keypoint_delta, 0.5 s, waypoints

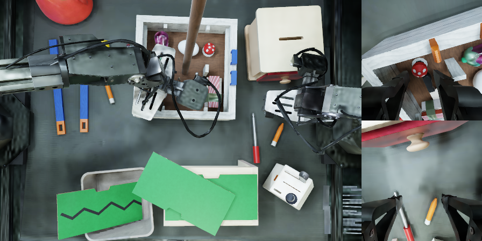R 268 649 41, 1 100 0, 99 -1 -17, 59. L -29 622 91, 19 98 -5, 33 -1 94, 39. Camera 701, 3 100 3, 100 -3 0

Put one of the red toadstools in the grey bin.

R500500500496500501505500499 L497511498499502503495501495
